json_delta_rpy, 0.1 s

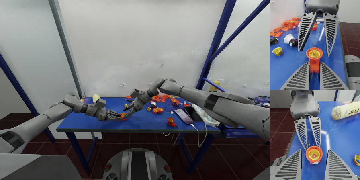R 309 106 53, -3 71 -71, 100 4 0, 70. L 298 143 23, 22 -82 -53, -96 -26 0, 27. Base. Camera -240 26 569, 87 1 -50, 2 -100 1

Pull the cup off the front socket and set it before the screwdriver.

{"right": {"position": {"x": -4.4, "y": 1.4, "z": -7.4}, "rotation": {"roll": -0.2, "pitch": 0.4, "yaw": 0.2}}, "left": {"grip": 0.00}}
